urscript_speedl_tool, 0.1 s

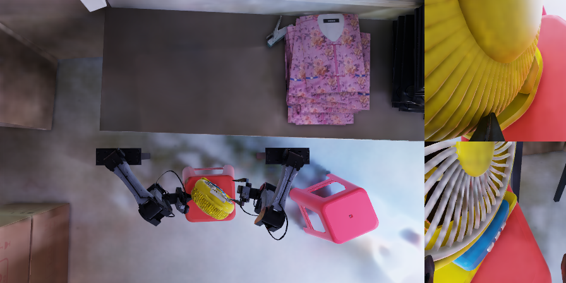R 165 1672 -193, -91 40 12, 16 8 98, 98. L -56 1673 -229, 92 39 3, -16 44 -88, 0. Camera 1487, 3 100 4, 100 -3 0

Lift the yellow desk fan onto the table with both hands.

speedl(in_tool([0.000, 0.000, 0.000, 0.00, 0.00, 0.00]), a=5) # right
rq_move(0) # right
speedl(in_tool([0.004, 0.000, 0.003, 0.00, 0.00, 0.00]), a=5) # left
rq_move(255) # left
